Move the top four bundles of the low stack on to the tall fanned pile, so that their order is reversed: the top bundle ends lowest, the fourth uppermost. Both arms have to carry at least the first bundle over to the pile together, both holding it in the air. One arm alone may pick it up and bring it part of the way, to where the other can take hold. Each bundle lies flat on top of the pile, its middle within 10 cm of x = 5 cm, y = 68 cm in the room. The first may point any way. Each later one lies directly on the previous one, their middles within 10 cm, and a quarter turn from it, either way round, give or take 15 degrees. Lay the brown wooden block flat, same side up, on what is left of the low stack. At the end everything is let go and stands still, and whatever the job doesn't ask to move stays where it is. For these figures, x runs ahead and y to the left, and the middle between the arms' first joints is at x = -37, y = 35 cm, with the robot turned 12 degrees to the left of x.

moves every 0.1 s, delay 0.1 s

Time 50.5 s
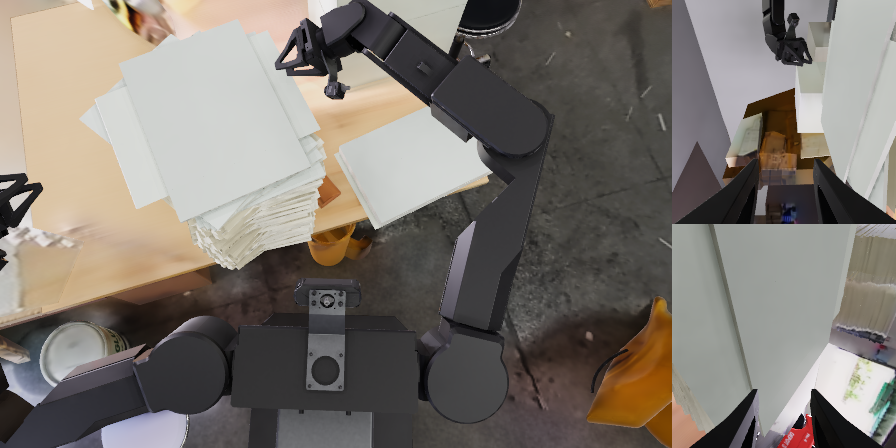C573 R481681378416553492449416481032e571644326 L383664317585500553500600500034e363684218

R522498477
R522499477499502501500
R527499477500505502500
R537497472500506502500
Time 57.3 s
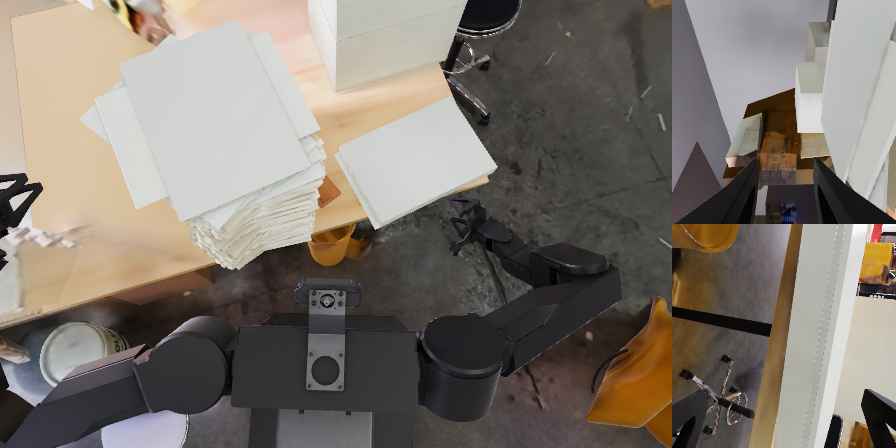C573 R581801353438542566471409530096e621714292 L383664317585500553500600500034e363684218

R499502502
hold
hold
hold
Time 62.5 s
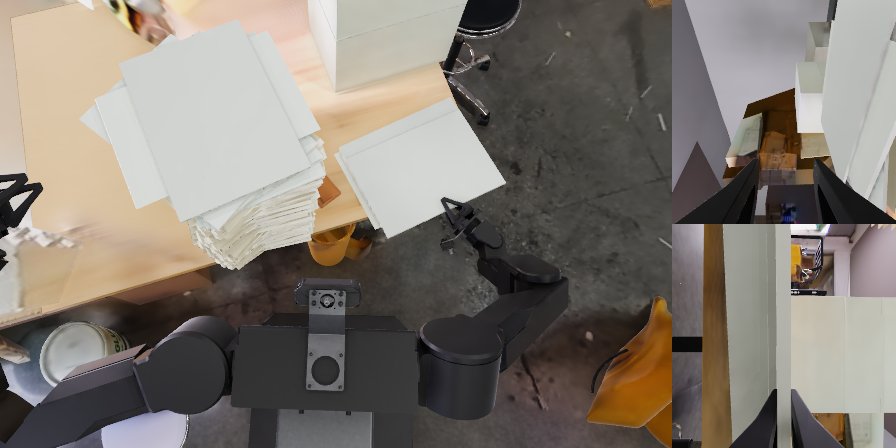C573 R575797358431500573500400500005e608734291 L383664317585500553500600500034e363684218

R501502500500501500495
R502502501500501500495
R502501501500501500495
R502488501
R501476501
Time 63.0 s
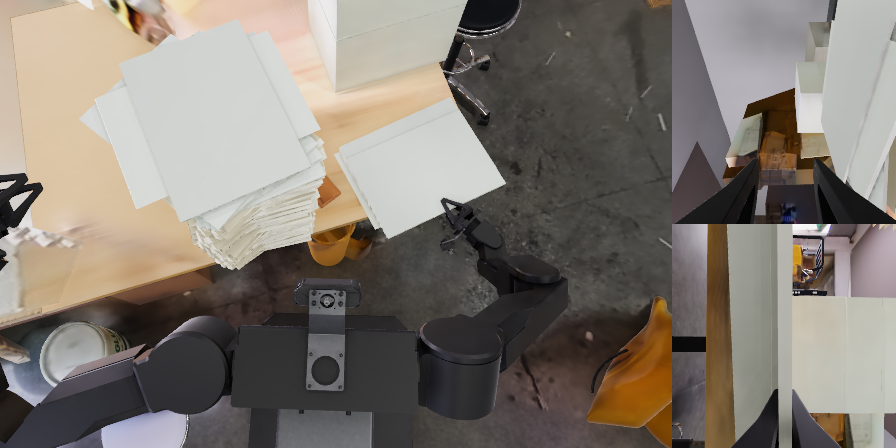C573 R575797359434500575500400500005e610732290 L383664317585500553500600500034e363684218

R500454498
R502435501
R501423503503499503495
R497421504504499504495
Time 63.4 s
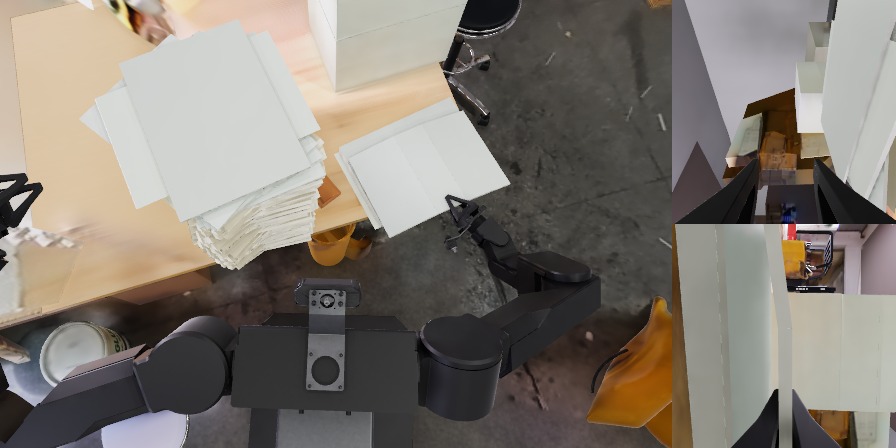C573 R577781358433504574497400503005e620718288 L383664317585500553500600500034e363684218

R492423501503498504495
R491425499503498503495
R494423499504498503495
R496422501504499503495
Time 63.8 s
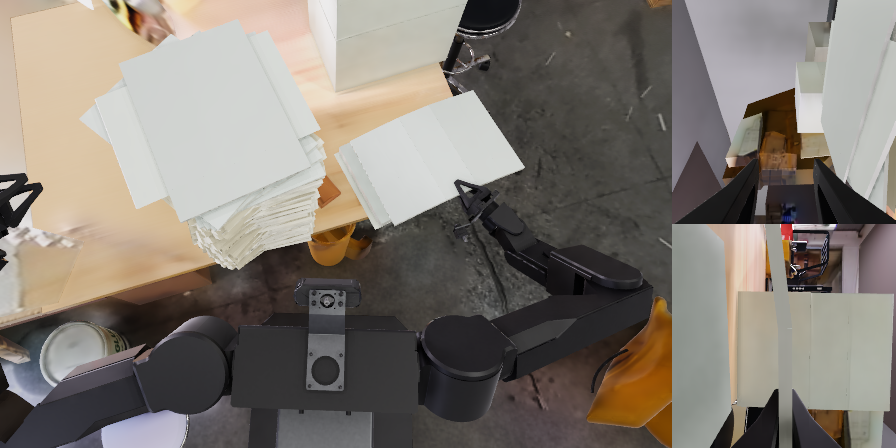C573 R576758358433505574497400504005e630700282 L383664317585500553500600500034e363684218

R496444501504499503495
R495466501505499504495
R495486501503499503495
R495490500502499502495
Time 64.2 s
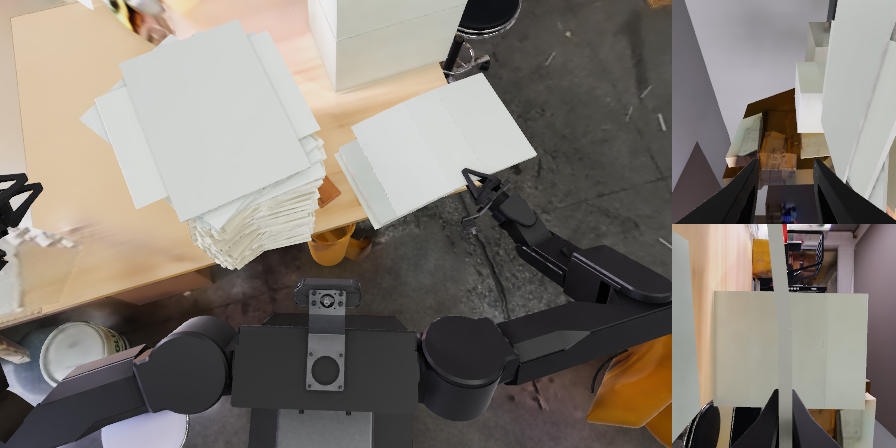C573 R576746358433503574498400502005e633692278 L383664317585500553500600500034e363684218

R496490500502499502495
R496490500502499502495
R497491501
R499492502
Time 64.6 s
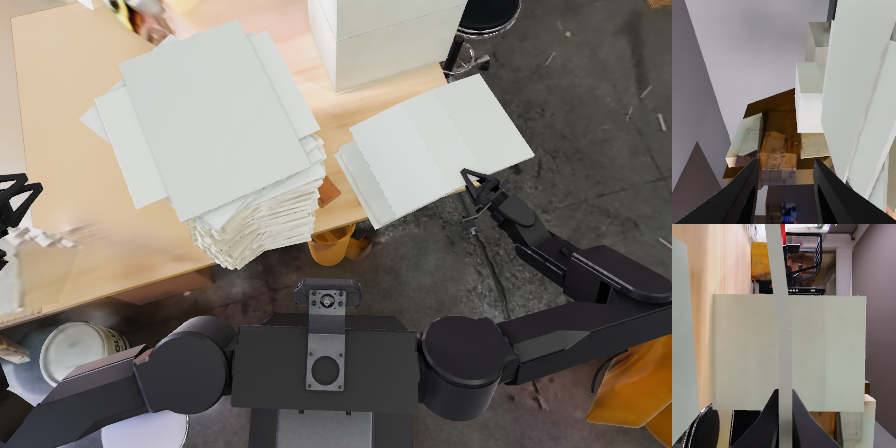C573 R575746358432502573499400502005e633692278 L383664317585500553500600500034e363684218

R500493502
R500494502
R501496502
R501499501
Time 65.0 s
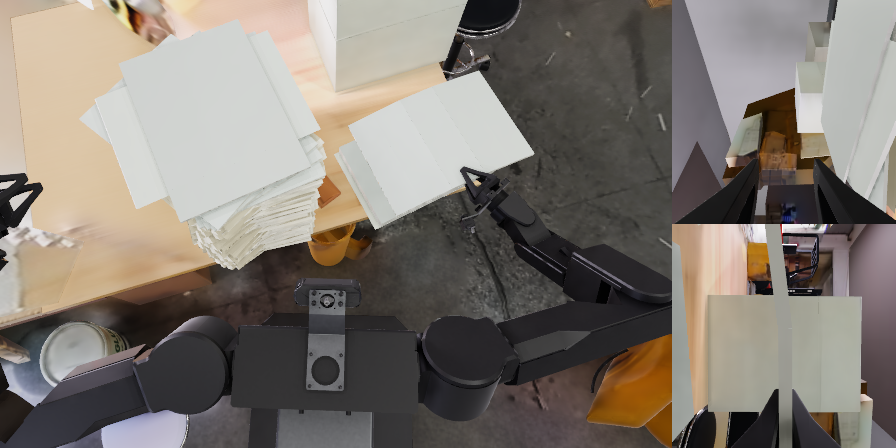C573 R575744359432500573500400500005e633692278 L383664317585500553500600500034e363684218

hold
hold
R500487500
R500475501
R499452501
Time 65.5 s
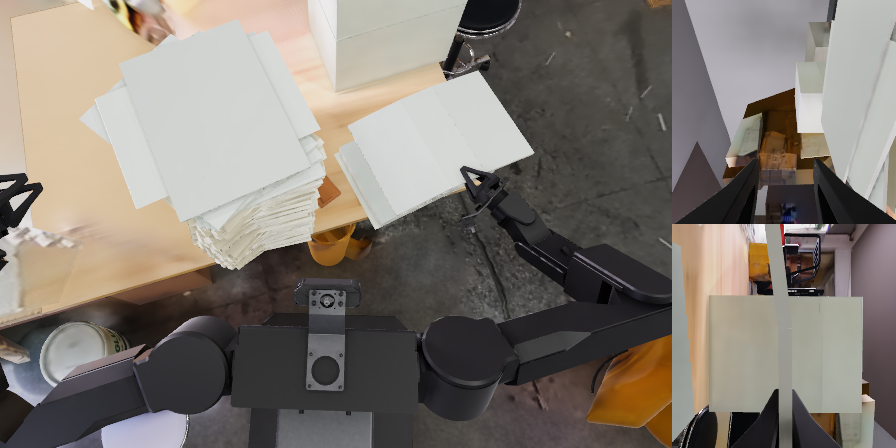C573 R575741358432502573499400502005e634689275 L383664317585500553500600500034e363684218

R498440502
R495433500503499501495
R494435499
R494437498
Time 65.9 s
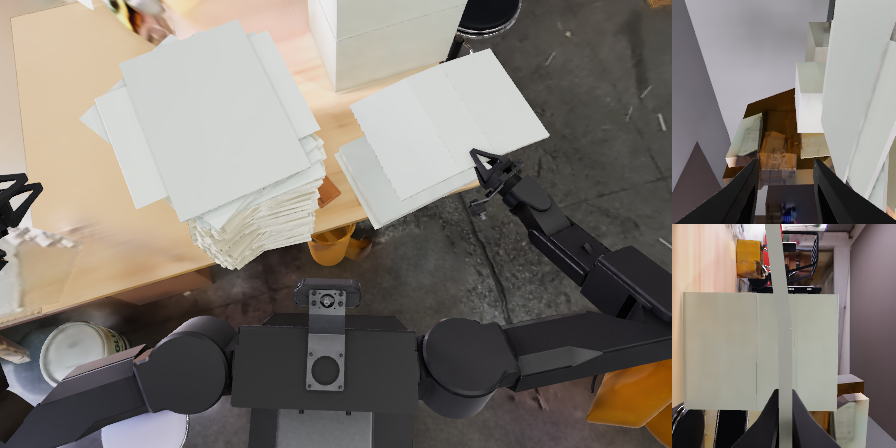C573 R574718360432501574499400501005e637680267 L383664317585500553500600500034e363684218

R495438498
R495437499
R495436500
R490438499
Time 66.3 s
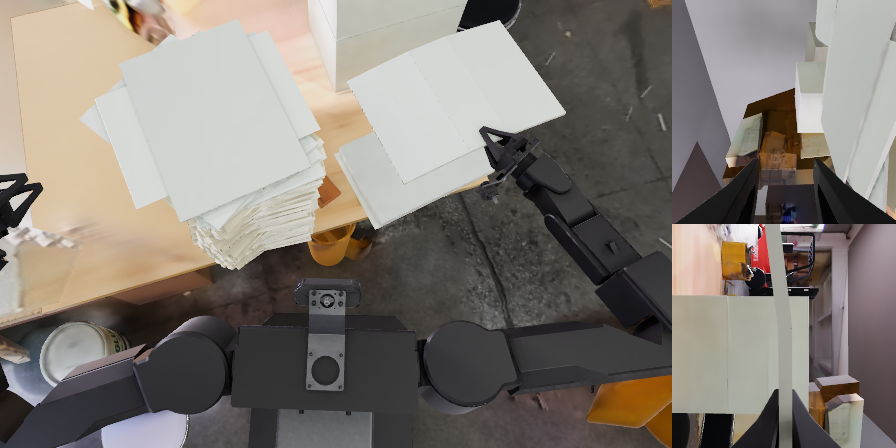C573 R573695360432502573500400502005e638674259 L383664317585500553500600500034e363684218

R487439499
R475445497
R465449496
R456465495501496500495
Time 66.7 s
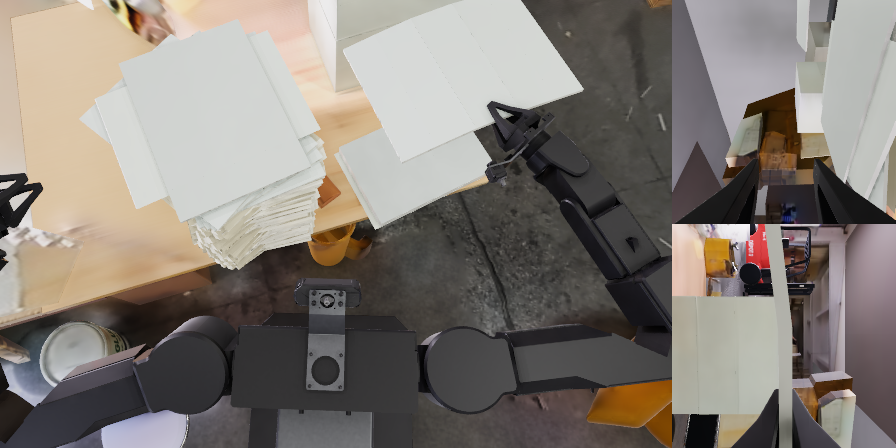C573 R566672360435500576500400500005e638671258 L383664317585500553500600500034e363684218

R451478493501495499495
R455488494499497499495
R472494497
R470495496501497499495
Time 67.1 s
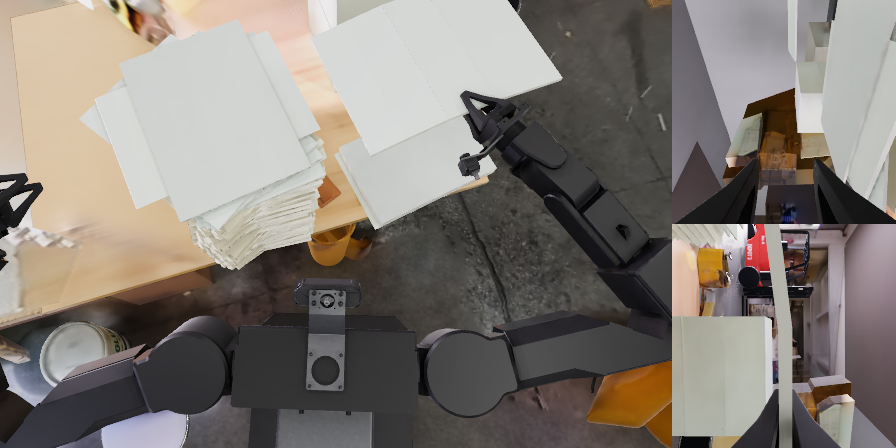C573 R552667358433501574500400501005e636669266 L383664317585500553500600500034e363684218

R467498497
R456498495
R465498494500496500495
R467499493500496499495
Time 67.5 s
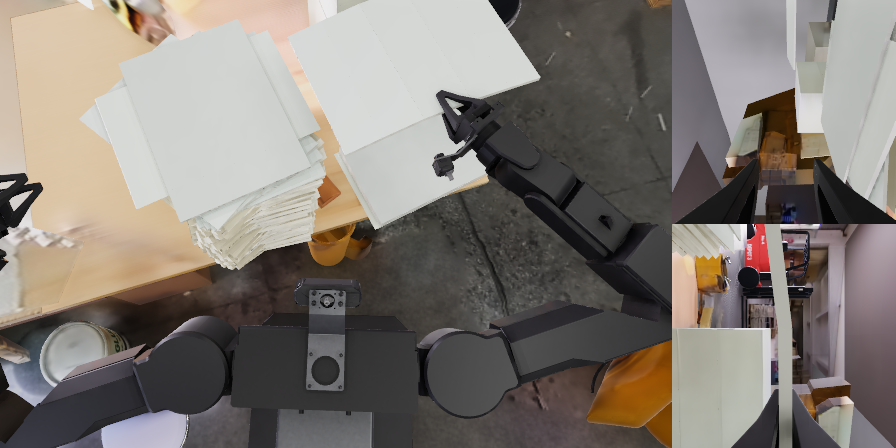C573 R540666357432501573500400501005e634668273 L383664317585500553500600500034e363684218

R468500497
R459500497
R465501494500497500495
R466503492500496499495
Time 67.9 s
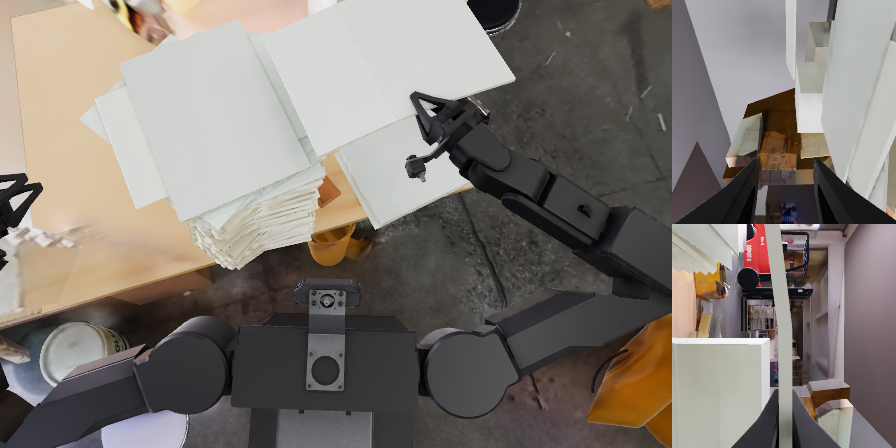C573 R529666355432501573500400501005e630666283 L383664317585500553500600500034e363684218

R467504496
R459503497
R467504496
R467505494499497499495
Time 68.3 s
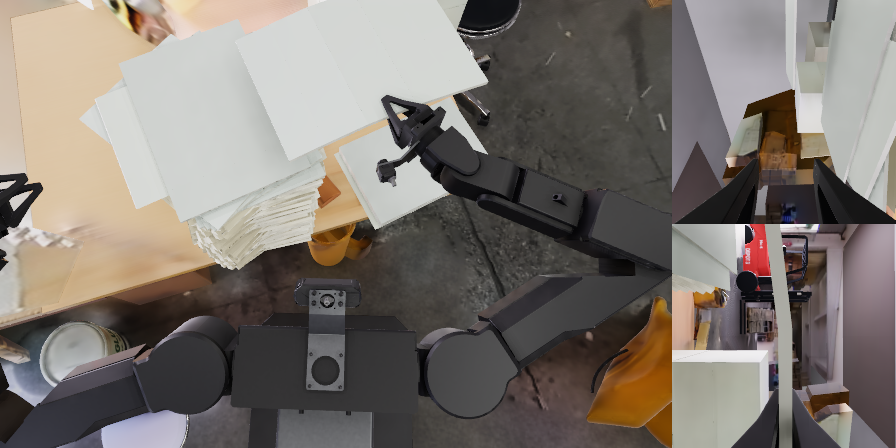C573 R517666354431501573500400500005e624665294 L383664317585500553500600500034e363684218

R467505497
R458505496
R467505495499497498495e475491527
R470505497e475490524
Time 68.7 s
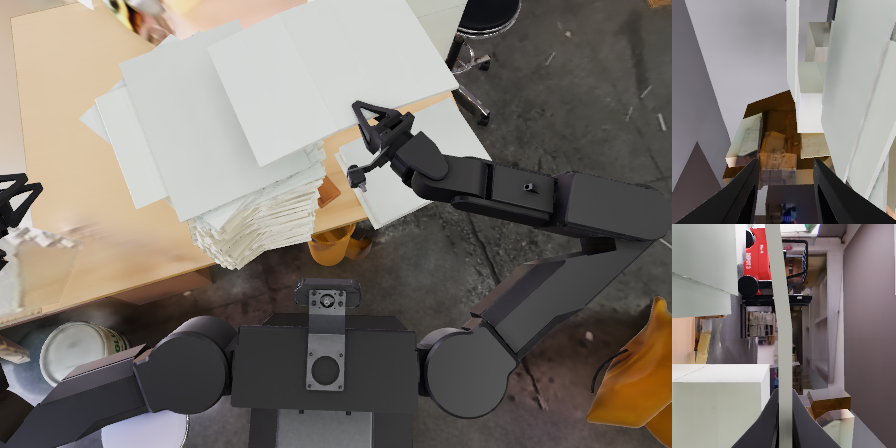C573 R505667352431501573500400502005e614663306 L383664317585500553500600500034e363684218

R468504499
R457505497
R466505495500497499495
R471504498
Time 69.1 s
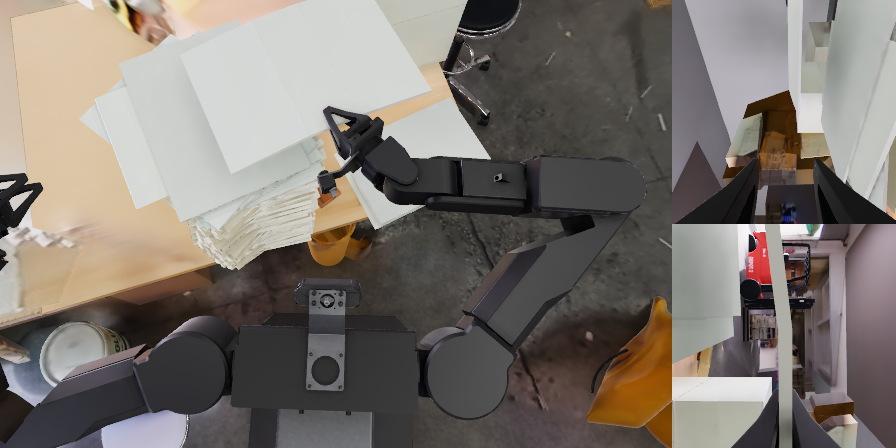C573 R493667349430501572500400502005e603660315 L383664317585500553500600500034e363684218

R471504503
R459506500
R466507496500498498495
R470507498
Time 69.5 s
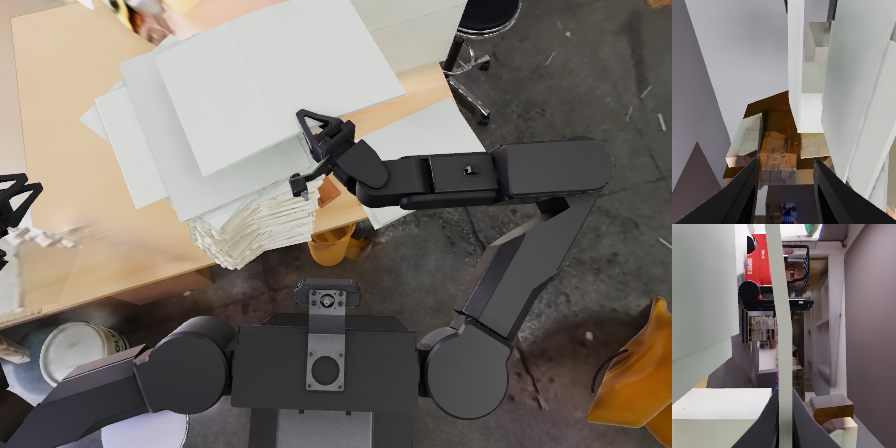C573 R481667347429501571500400502005e593659322 L383664317585500553500600500034e363684218

R470505503
R459505501
R466506496
R470506498500499498495
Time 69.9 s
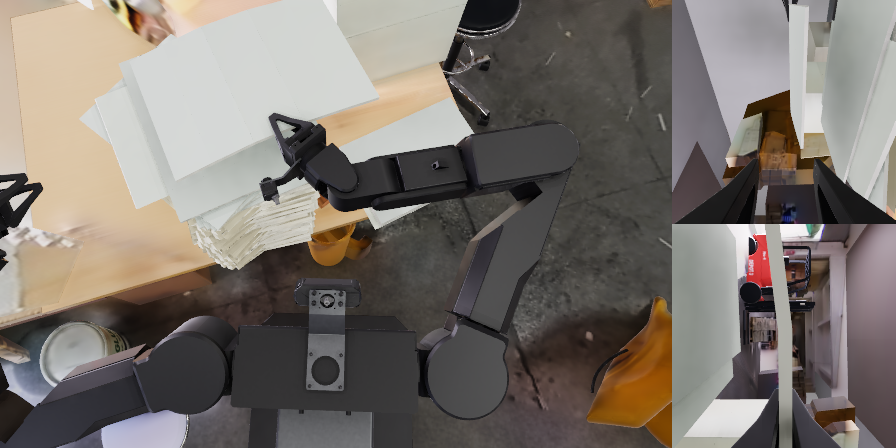C573 R470668346430502571500400502005e579658328 L383664317585500553500600500034e363684218

R469506503e464495509
R460507502499501499495
R469507497
R472509498498500497495
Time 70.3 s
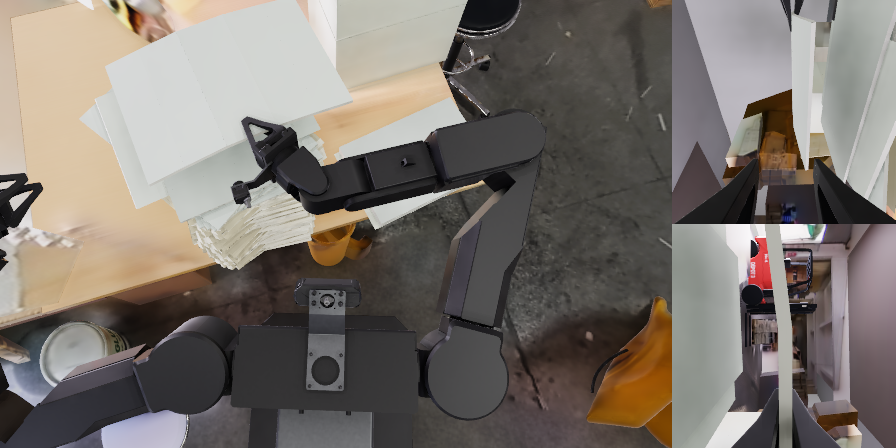C573 R459669344429503571500400503005e568657332 L383664317585500553500600500034e363684218

R471514503497502497495
R467514502497502497495
R471526496493499495495
R480537499488500492495
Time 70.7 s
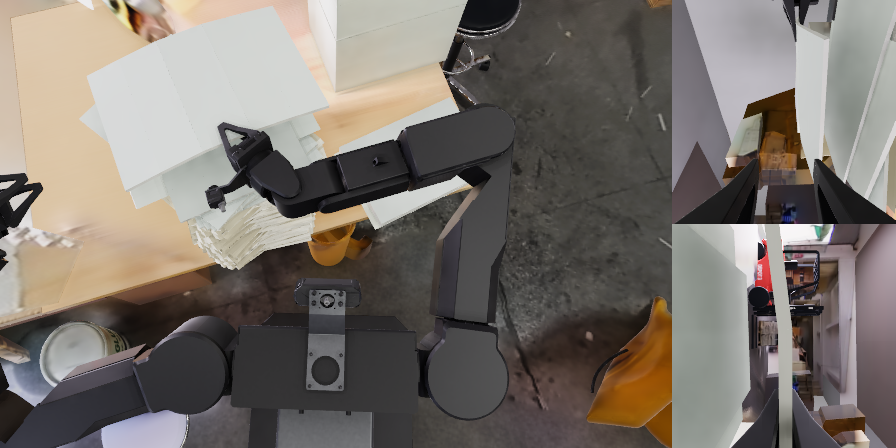C573 R450672343430509571497400509005e559657334 L383664317585500553500600500034e363684218

R489530506492501494495
R493524505491501494514
R496520503487501492508
R496518504485500490517
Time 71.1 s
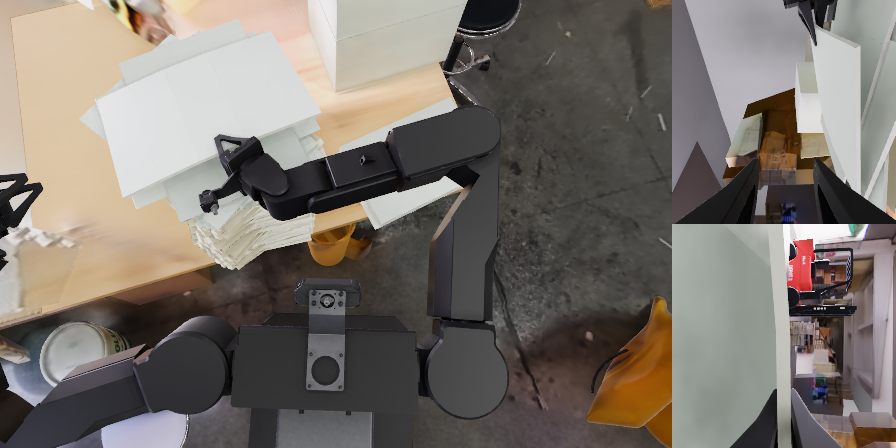C573 R448683345433531567486406530016e555658334 L383664317585500553500600500034e363684218

R494516505486500491509
R495516506485501491515
R494519505484500490509e490493498
R500512494492500494505e495494498
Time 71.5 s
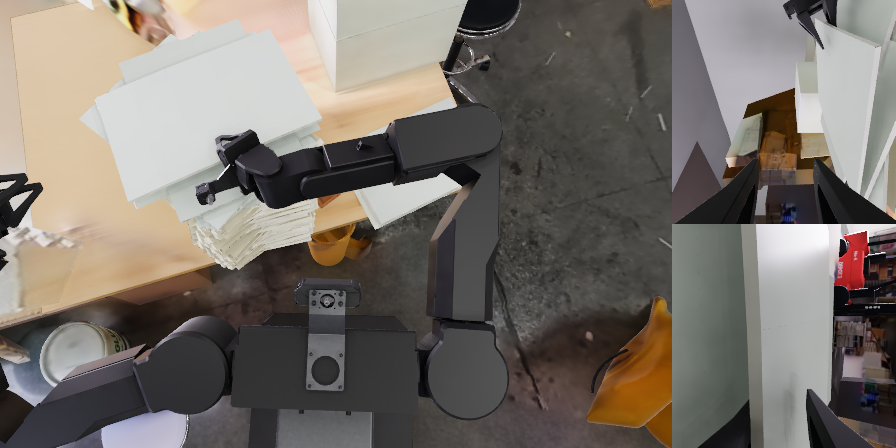C573 R448688345437551559478416550031e555656334 L383664317585500553500600500034e363684218

R507505484499501497500
R511508472500499497500
R512507468500497498500
R508505480
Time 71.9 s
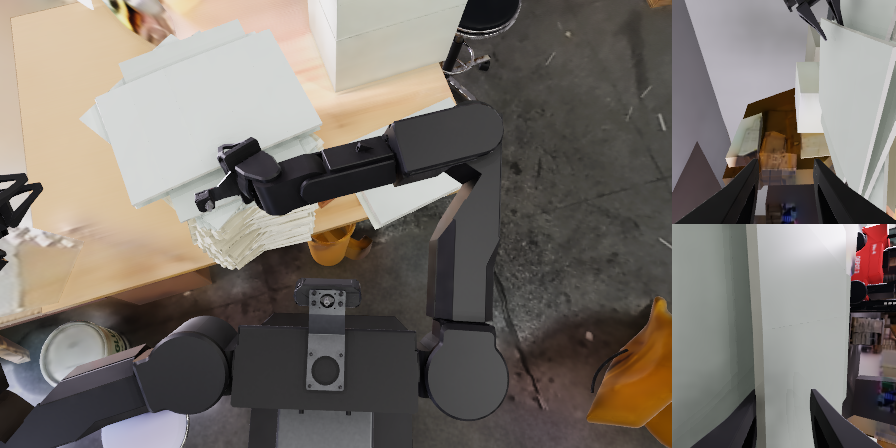C573 R451688337438552559477416550031e555653333 L383664317585500553500600500034e363684218

R507484489
R508465494
R505468499
R502490505e503489495
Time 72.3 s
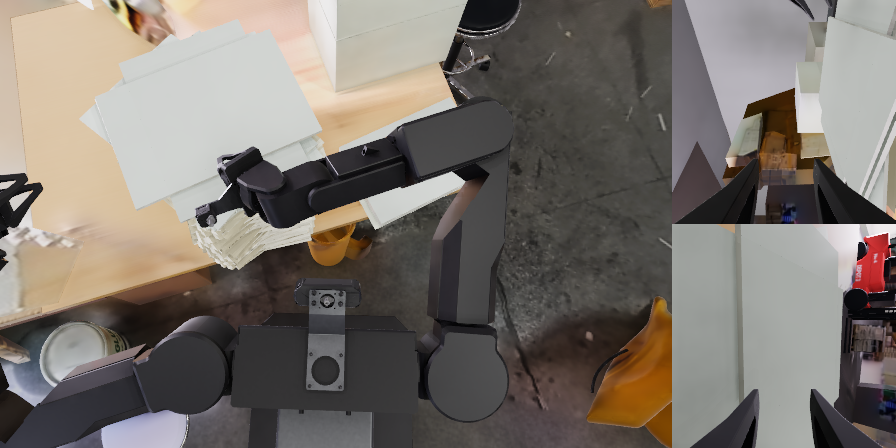C573 R452674331435550558477415547031e557648331 L383664317585500553500600500034e363684218

R502513508498502497500e500502501
R503515508498502496500
R502512508498502497500
R502512507498501497500
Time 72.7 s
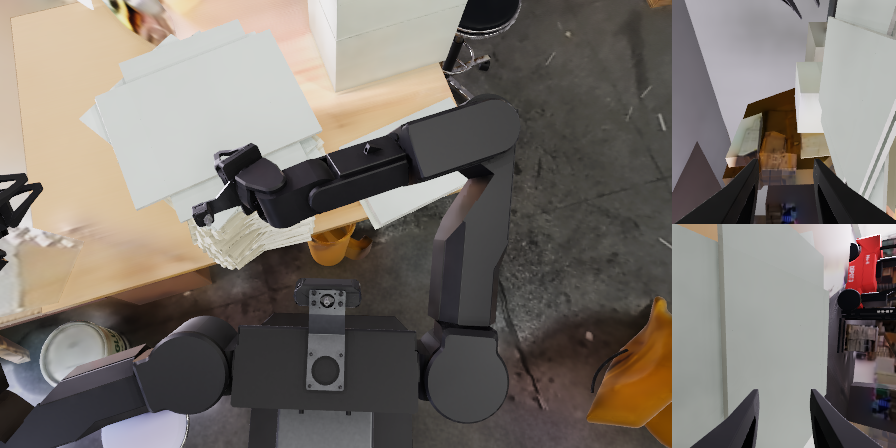C573 R452675331436551558477416548031e557646330 L383664317585500553500600500034e363684218

R502509505
R502506504
R501504502
R500502501
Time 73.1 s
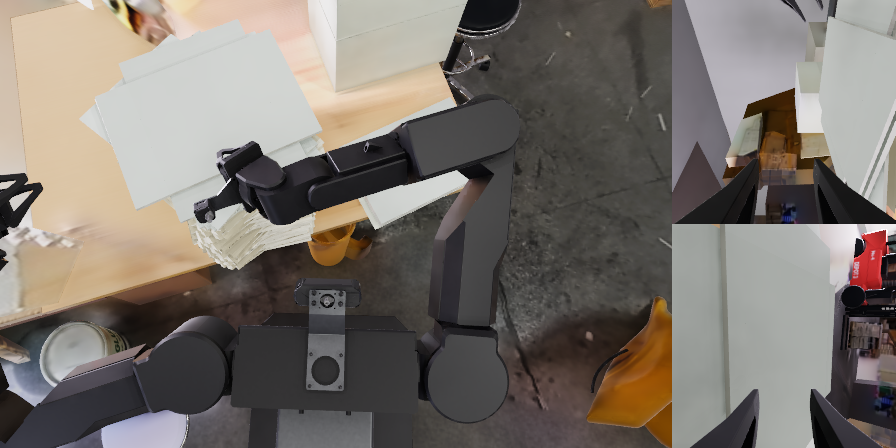C573 R453677333438552558475416549031e557646330 L383664317585500553500600500034e363684218

hold
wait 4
R512501503499503502500
R525501505497505503500
R537502506496507503500
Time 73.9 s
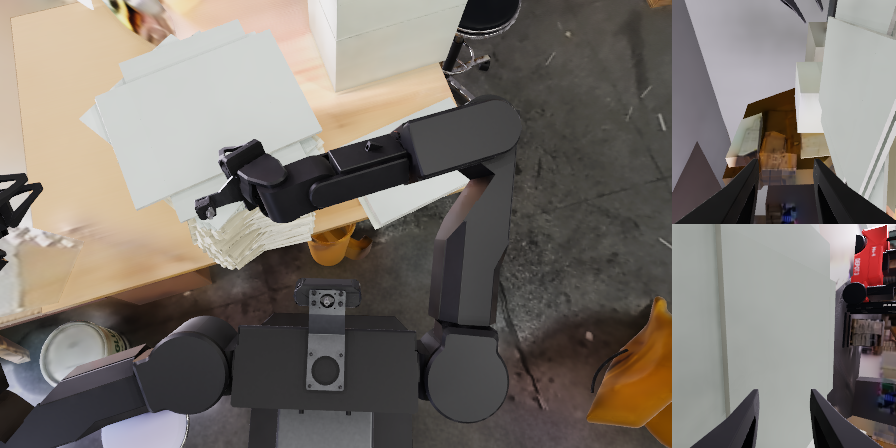C573 R457678335440553559479417552031e561647330 L383664317585500553500600500034e363684218

R538500504496507504500
R536499501496505505500e538500491
R524499499498503503500e526495491
R527499502499504502500
